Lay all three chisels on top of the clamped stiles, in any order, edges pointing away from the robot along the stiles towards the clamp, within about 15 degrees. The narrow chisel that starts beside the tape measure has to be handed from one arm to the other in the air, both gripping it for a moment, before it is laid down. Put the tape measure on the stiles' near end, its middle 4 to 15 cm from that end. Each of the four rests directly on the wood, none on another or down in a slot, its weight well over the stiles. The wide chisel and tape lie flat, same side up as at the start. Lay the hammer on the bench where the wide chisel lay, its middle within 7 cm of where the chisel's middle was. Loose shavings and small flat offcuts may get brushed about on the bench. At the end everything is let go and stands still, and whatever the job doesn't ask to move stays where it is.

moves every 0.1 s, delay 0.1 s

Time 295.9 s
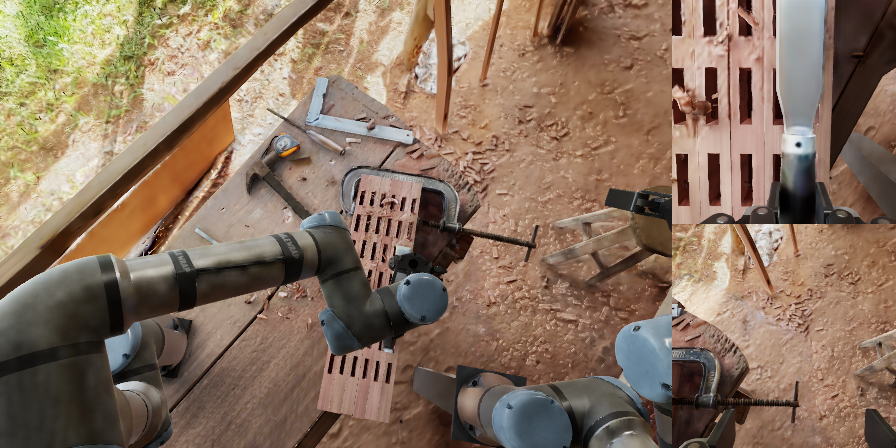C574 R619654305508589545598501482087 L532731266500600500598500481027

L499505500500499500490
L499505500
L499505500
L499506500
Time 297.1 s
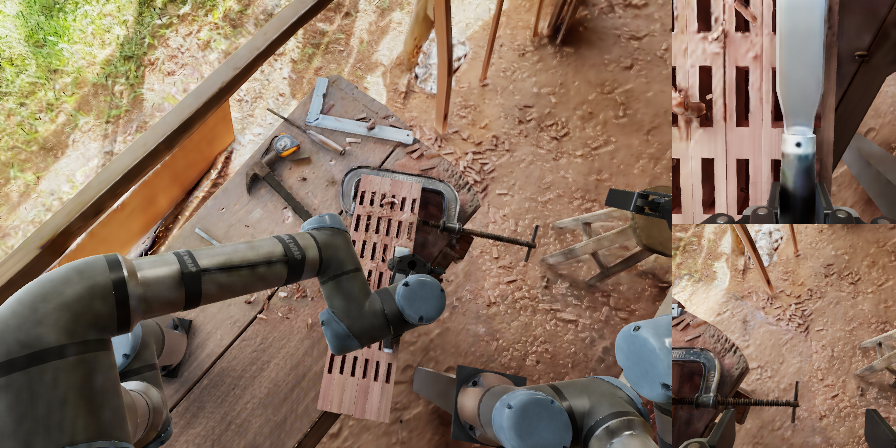C574 R619654305508589545598501482087 L532734266500600500598500482027

hold
hold
hold
hold
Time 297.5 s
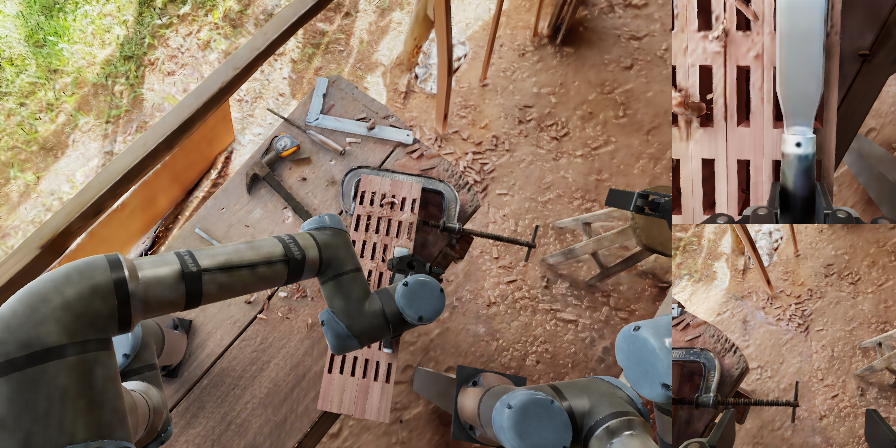C574 R619654305508589545598501482087 L532734266500600500598500482027

hold
L500499500500499500514
L500499500500499500512
L500499500500500500512
L500499500500500500512
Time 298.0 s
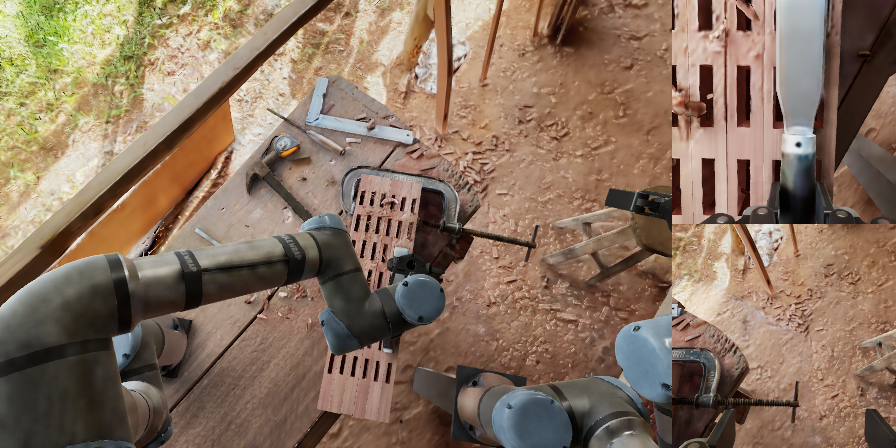C574 R619654305508589545598501482087 L532734266500600500599500483036

L500494500500500500506
L500489500
L496472501500498500500
L494455502500496500500
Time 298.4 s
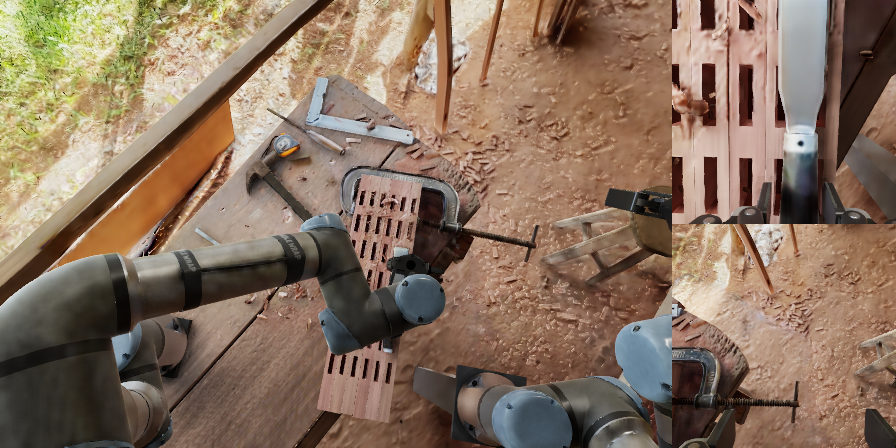C574 R619654305508589545598501482087 L531733266500600500599500483039

L494460502500497500500
L495469502
L497481501
L499489501
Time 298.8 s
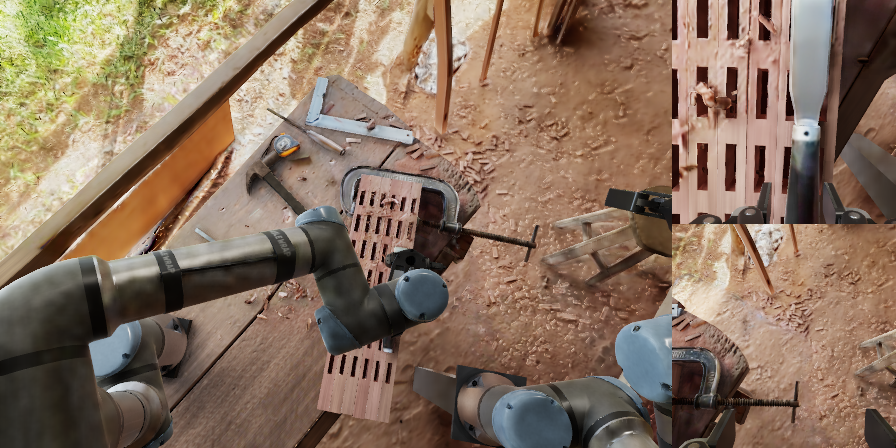C574 R619654305508589545598501482087 L530724266499600500599501485039

L500493501
L501496501
hold
hold
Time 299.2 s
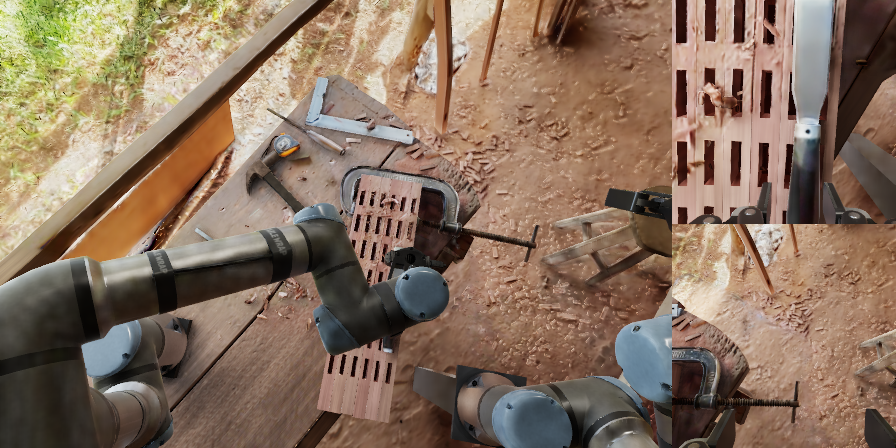C574 R619654305508589545598501482087 L530722267499600500599501486039

hold
hold
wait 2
L500502499
L499502499
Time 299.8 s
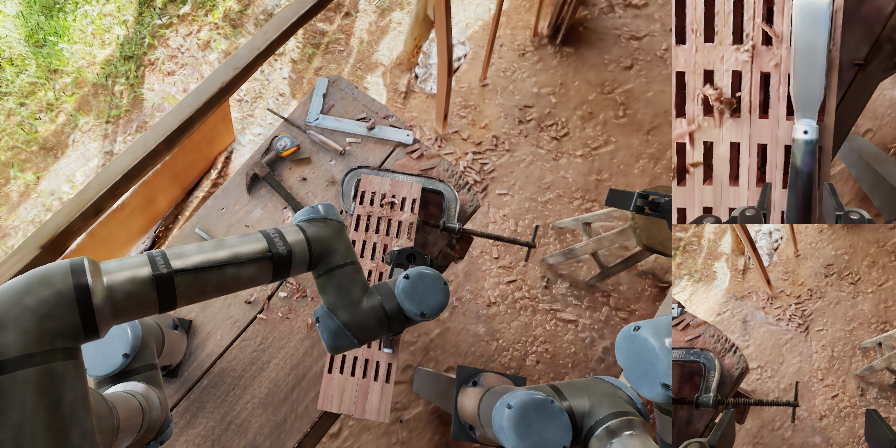C574 R619654305508589545598501482087 L530723267500600500599500485039

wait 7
L496499505500498500500
L483499519500493500500
L462498539500486500500
L436499559500478499500
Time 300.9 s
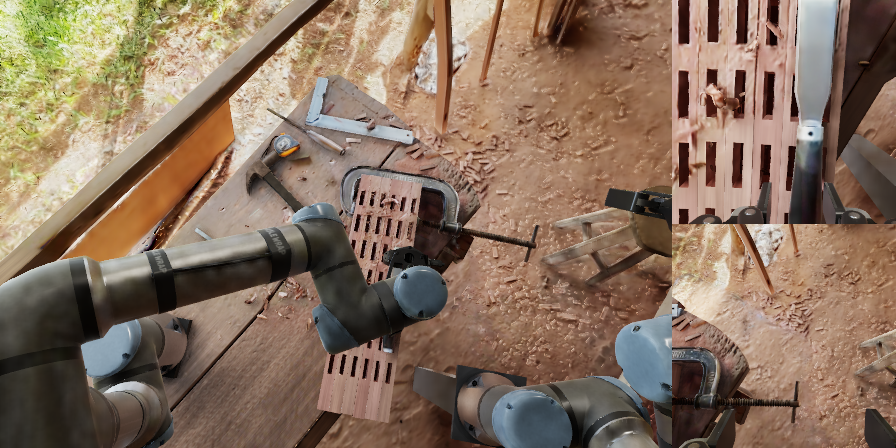C574 R619654305508589545598501482087 L527723269499600500599501488039

L409501574500469499500
L383505580500462499500
L403505562500469499500
L390509556500465500500
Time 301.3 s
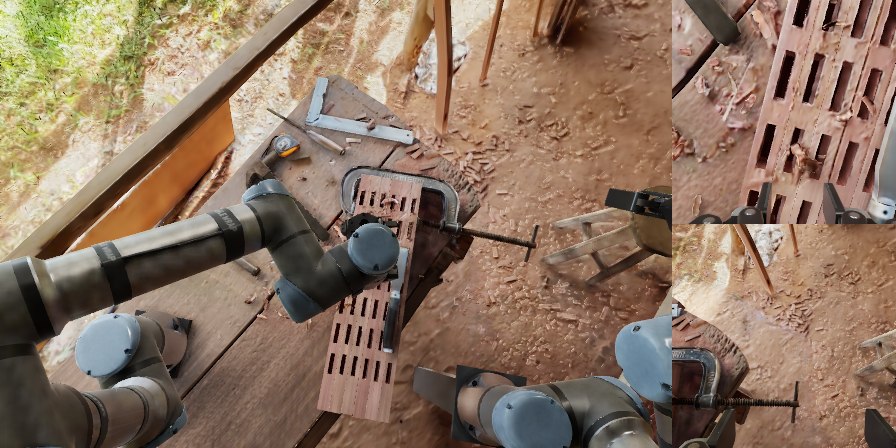C574 R619654305508589545598501482087 L506723287500600500599500514039

L379515547500461500500
L403513534500468500500
L392519526500464500500
L388525515501461500500
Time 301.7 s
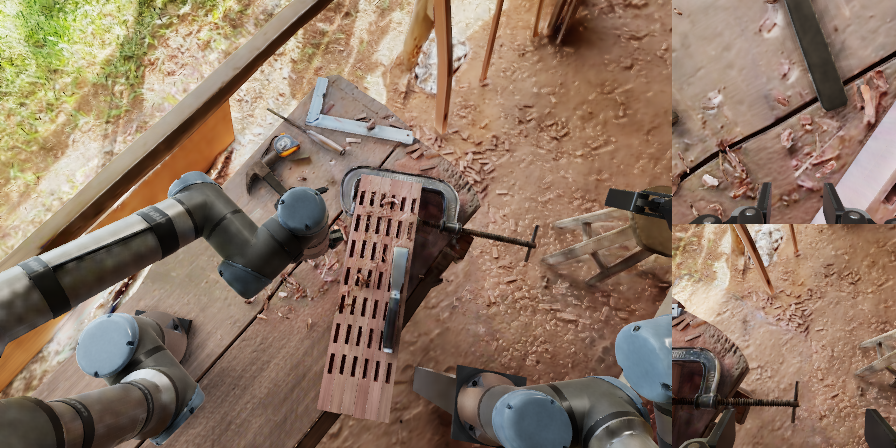C574 R619654305508589545598501482087 L480726299500600499591501542039

L383532506501458500500
L387536496501457500500
L400537489500460500500
L420534485500466500500
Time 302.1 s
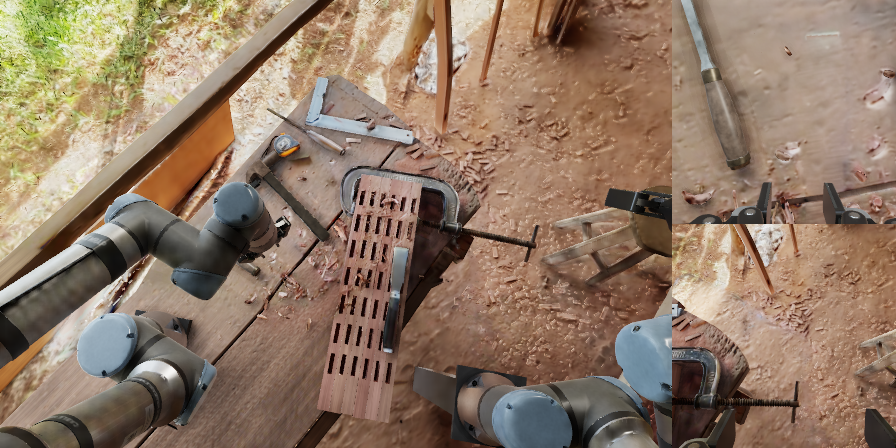C574 R619654305508589545598501482087 L453734301500600500571500570039

L443527486500475500500
L465518490500484500500
L480510494500491500500
L490505497500495500500
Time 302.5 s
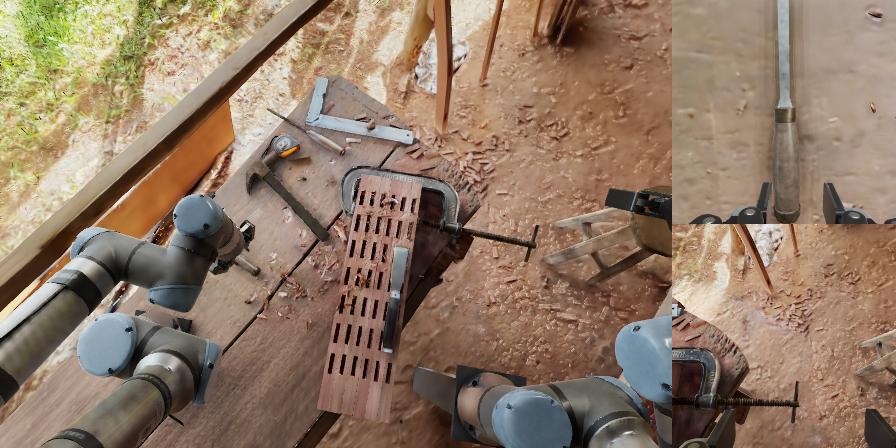C574 R619654305508589545598501482087 L440740298500600499556501583039

L495502499
L498501500
hold
hold
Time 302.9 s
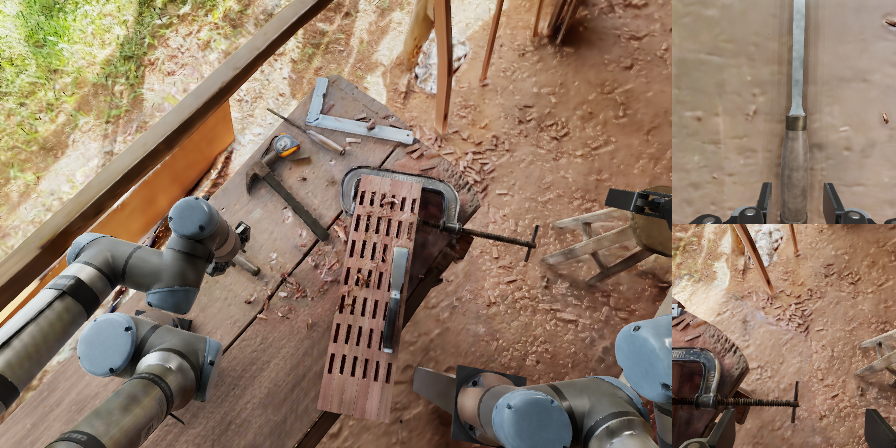C574 R619654305508589545598501482087 L438741298500600499555501584039

hold
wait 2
L500504500500500500510
L500508500500500500510
L499512500500500500510
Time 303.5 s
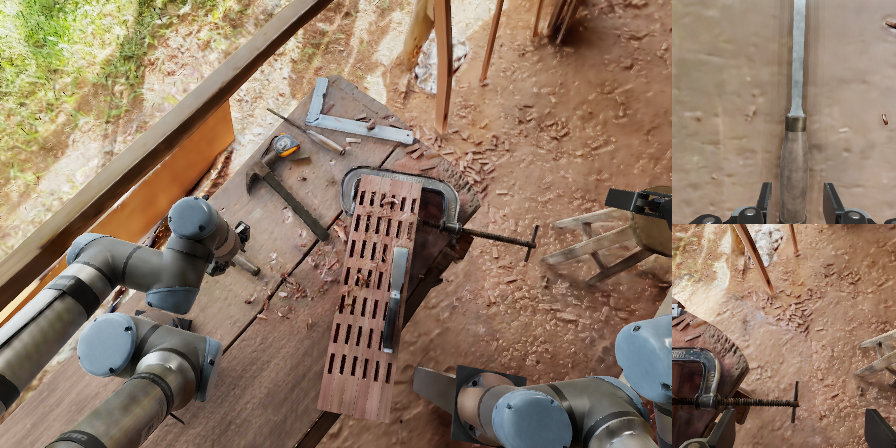C574 R619654305508589545598501482087 L438741298500600500554500584039

L499511500500500500510
L499512500
L499512500
L499513500
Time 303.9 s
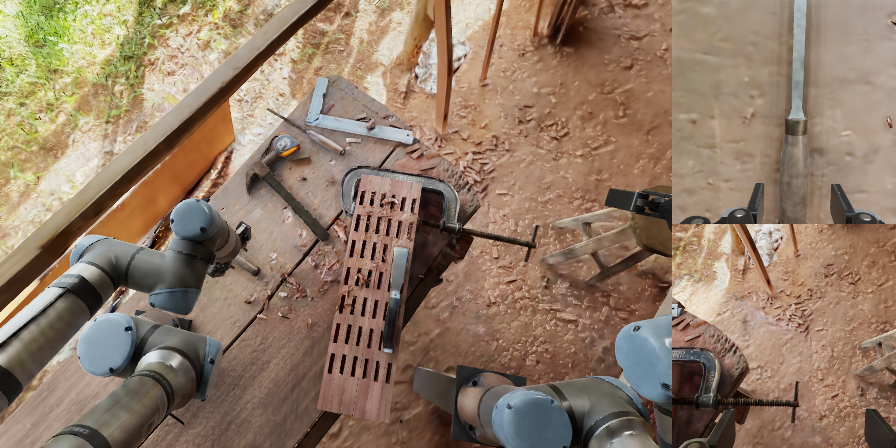C574 R619654305508589545598501482087 L438744298500600500554500584049

L499513500
L499510499
L500508499
L500506499
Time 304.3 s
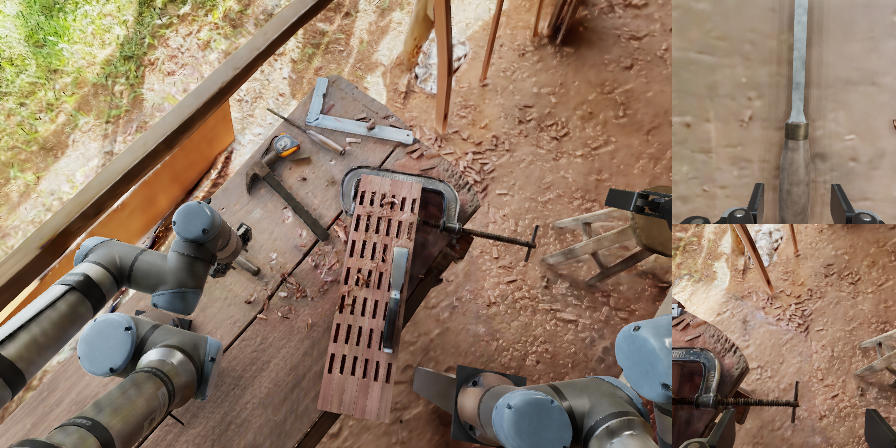C574 R619654305508589545598501482087 L438746298500600500554500584049

L500505499
L500505500
L500505500
L500505500
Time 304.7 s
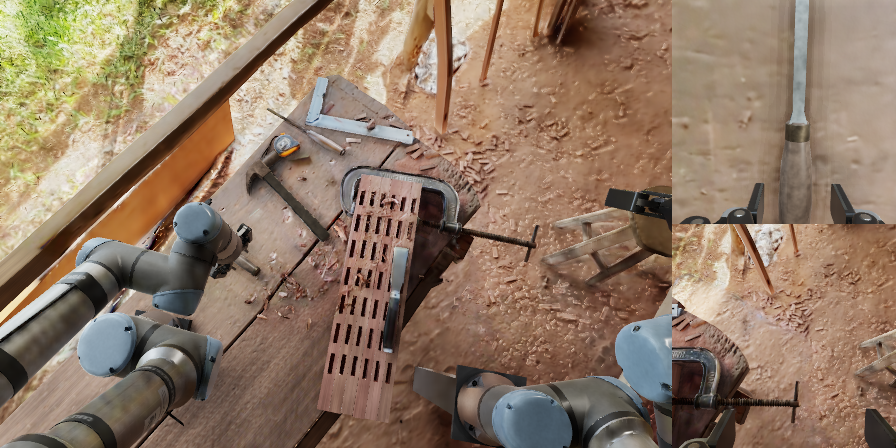C574 R619654305508589545598501482087 L438748298500600500554500584049

L500505499
L500505499
L500505499
L500505499
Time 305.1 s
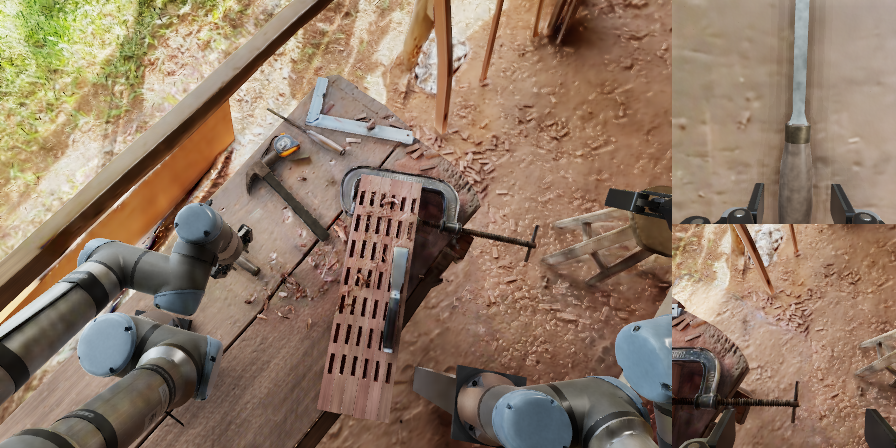C574 R619654305508589545598501482087 L438749298500600500554500584049

L500506500
L500506500
L500506500
L500505500
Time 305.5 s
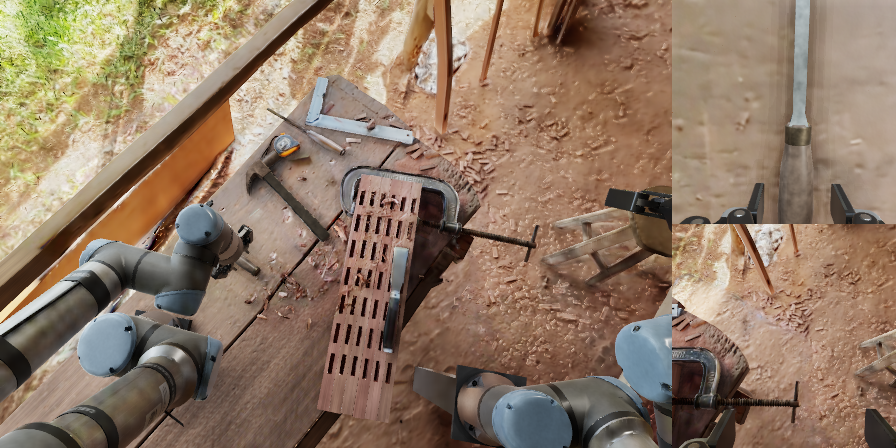C574 R619654305508589545598501482087 L438750298500600500554500584049

L500505499
L500504499
L500504499
L500504499
